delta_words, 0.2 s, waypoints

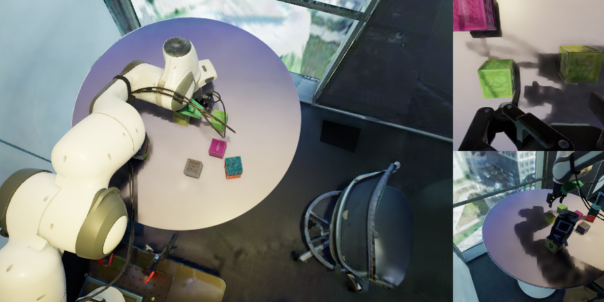R -115 944 466, 2 100 1, -94 1 34, 87. Camera 1051, 0 95 30, 100 0 0

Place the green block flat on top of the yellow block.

R right 38 near 15 tipnear 1 ccw 3 tipleft 1 open 1
